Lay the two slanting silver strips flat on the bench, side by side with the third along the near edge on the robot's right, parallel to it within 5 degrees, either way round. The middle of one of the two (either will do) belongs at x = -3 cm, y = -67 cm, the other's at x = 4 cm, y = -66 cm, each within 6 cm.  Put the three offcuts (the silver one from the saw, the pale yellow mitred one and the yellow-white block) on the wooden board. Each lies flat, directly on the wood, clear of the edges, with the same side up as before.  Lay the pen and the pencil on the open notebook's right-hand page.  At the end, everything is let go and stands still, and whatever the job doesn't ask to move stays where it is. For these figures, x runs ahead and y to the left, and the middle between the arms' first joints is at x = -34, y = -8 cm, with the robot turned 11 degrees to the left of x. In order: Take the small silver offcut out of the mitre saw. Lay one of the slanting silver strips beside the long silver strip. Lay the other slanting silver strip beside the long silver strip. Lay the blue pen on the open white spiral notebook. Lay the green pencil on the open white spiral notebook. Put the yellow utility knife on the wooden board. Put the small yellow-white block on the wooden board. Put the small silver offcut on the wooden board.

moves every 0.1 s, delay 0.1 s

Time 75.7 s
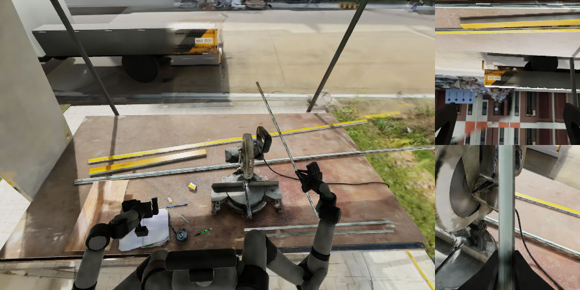C547 R595691381463532587589484543012e582727277 L419694348495560580400503492089e391710250

R542502496506513499490e495505494
R531503497504510500490e497503495
R529503496504510499490
R534504496505512498490
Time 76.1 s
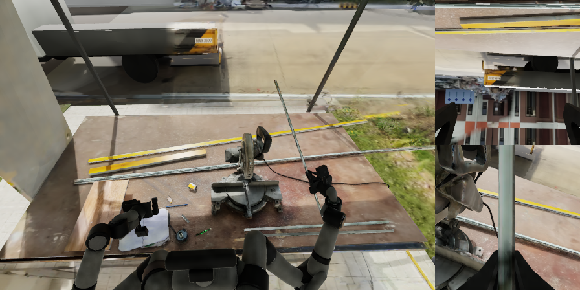C547 R607692381475528593593480531012e580729276 L419694348495560580400503492089e391710250

R541507495504514498490
R526505496502509499490
R523507496502510499490
R532509494503514498490
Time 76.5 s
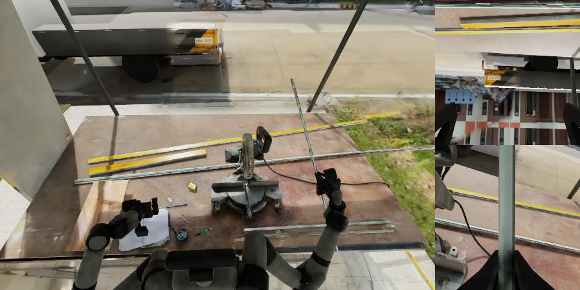C547 R619694380489524597596476516012e579731275 L419694348495560580400503492089e391710250

R532511493502514499490
R532514492501515499490
R533516490500517499490
R525514492500513500490
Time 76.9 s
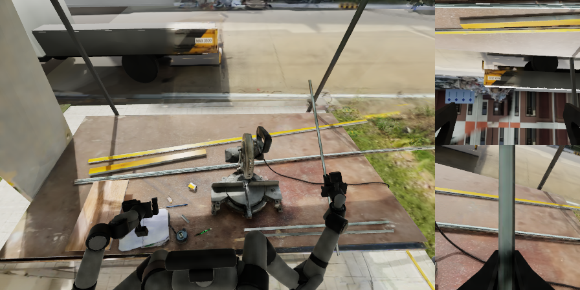C547 R631698378509522597596473497012e577733275 L419694348495560580400503492089e391710250

R523517490498515501490
R526522487497519501490
R524527483496521503490
R516526484495520504490
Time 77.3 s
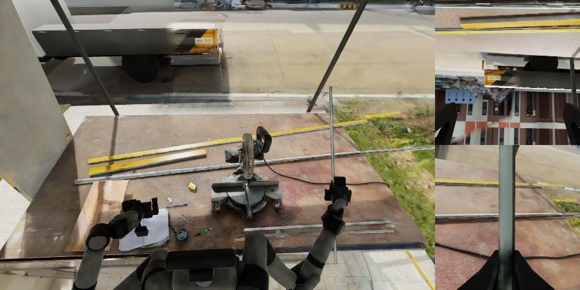C547 R643708373535526590592473472012e574736275 L419694348495560580400503492089e391710250

R511527484495519505490
R508526484495519505490
R504526483495519507490
R501526483495519508490
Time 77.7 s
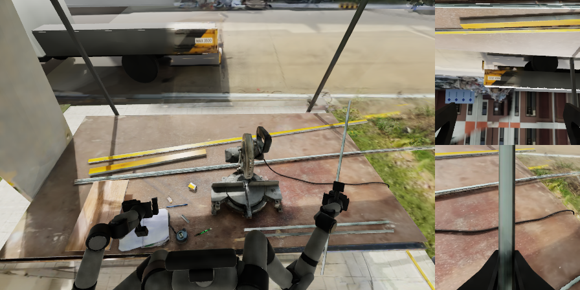C547 R646718368552536577585476453012e570739277 L419694348495560580400503492089e391710250

R499527482495518509490
R497528482495518509490
R497528482495518510490
R495528483496517510490
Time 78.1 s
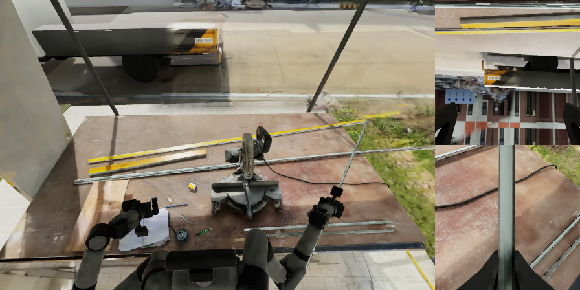C547 R646730361565549558573480435012e565743283 L419694348495560580400503492089e391710250

R496527482497518510490
R495531482497518511490
R494531483498517512490
R494533482498518513490
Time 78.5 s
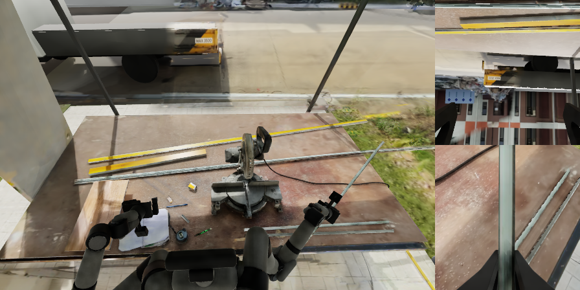C547 R645741354570560540558485420012e557745293 L419694348495560580400503492089e391710250

R494533481499518513490
R494533482499518513490
R495534480499518513490
R493535483501517513490
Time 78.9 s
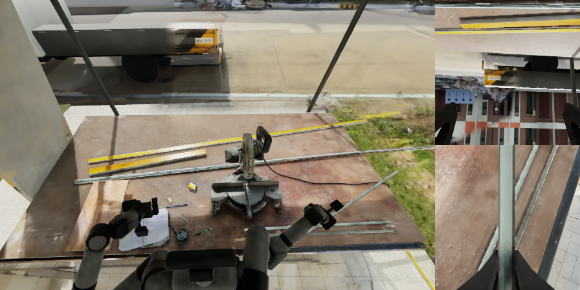C547 R644754346566572521539491408012e549744304 L419694348495560580400503492089e391710250

R495521489501510508490e483490527
R495520490501509507490e484487527
R494527492503512509490
R495525492502511508490
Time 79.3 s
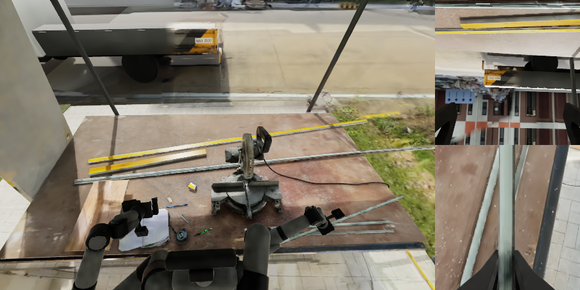C547 R643764340560580510524495403012e543740314 L419694348495560580400503492089e391710250

R493527493502509508490
R495530490502510508490
R495533489502511508490e498478522
R495532494501507505490e497481519
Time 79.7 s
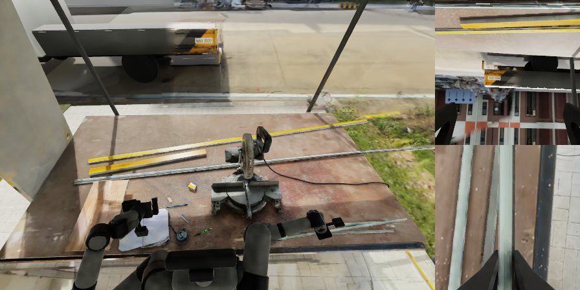C547 R642776335552586503509498400012e541735320 L419694348495560580400503492089e391710250

R496526505503502503490
R497522506502501502490
R498519499
R499515498
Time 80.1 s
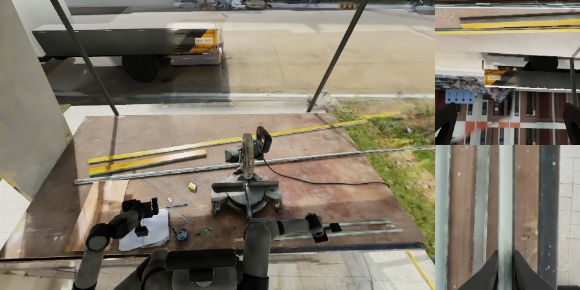C547 R641786335548587502505500400012e541731324 L419694348495560580400503492089e391710250

R499512498e501491507
R499511496500502501490e501490508
R498505502
R499504506
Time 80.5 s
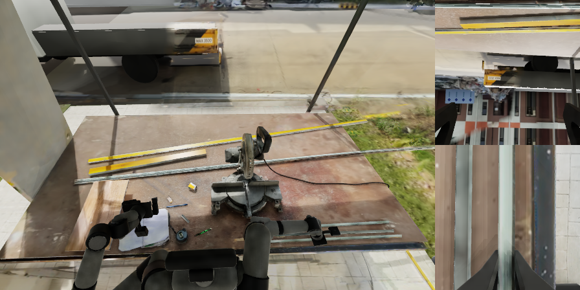C547 R641791333548588500503499400012e541729325 L419694348495560580400503492089e391710250

R499506502
R498509502
R499508500e502494504
R499505499e502493505
